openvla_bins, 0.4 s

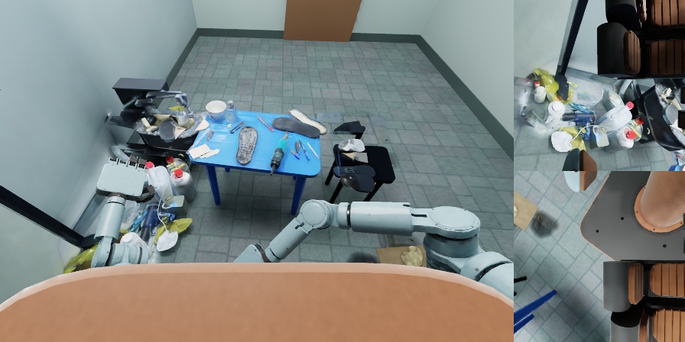R 34 326 618, 52 30 80, 83 -40 -39, 108, tips -76 -54 120, -108 -177 112, -83 -189 108, -14 -82 61, 6 -92 53. L -408 50 739, -47 51 72, -39 -85 35, 104, tips -77 61 116, -100 177 110, -76 191 106, -12 82 61, 8 92 53. Base. Camera 814, 0 -62 -79

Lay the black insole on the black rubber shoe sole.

128 128 128 128 128 128 193 128 128 128 128 128 128 128 128 128 128 128 128 128 128 128 136 163 140 103 135 88 185 128 128 128 128 128 128 128 128 128 128 128 128 128 128 128 128 128 128
